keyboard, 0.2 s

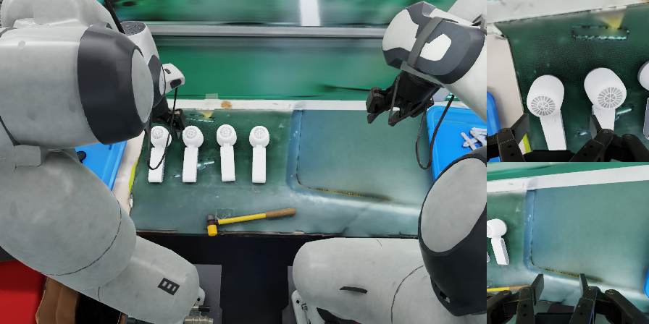R 319 676 470, -17 98 1, 98 17 -2, 53. L -243 824 528, 0 100 -9, 99 -1 -14, 84. Camera 907, -1 88 47, 100 2 0

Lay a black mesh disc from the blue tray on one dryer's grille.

L> a54 f2 s5 e2 x1
